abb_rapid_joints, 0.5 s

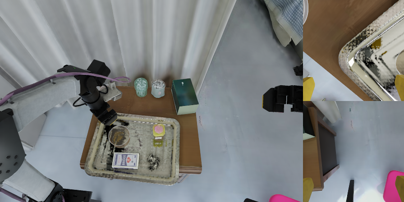R joints -13 78 97 -83 -6 -11, 278 -360 297, 45 0 -89, -2 -100 -1, 94. L joints -17 100 74 -58 0 23, 321 214 84, 10 -3 -99, -64 -77 -4, 93. Camera 5 -13 697, 53 5 -85, 9 -100 0
T_ROB_R: MoveAbsJ [-13.1,78.1,96.9,-82.9,-5.5,-10.7], vmax, fine, tool0;
T_ROB_R: g_MoveTo 94.4;
T_ROB_L: MoveAbsJ [-16.8,100.0,73.6,-57.7,-0.2,22.8], vmax, fine, tool0;
T_ROB_L: g_MoveTo 93.1;

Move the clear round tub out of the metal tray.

T_ROB_L: MoveAbsJ [-34.5,81.2,54.6,-54.0,0.4,1.1], vmax, fine, tool0;
T_ROB_L: g_MoveTo 94.4;
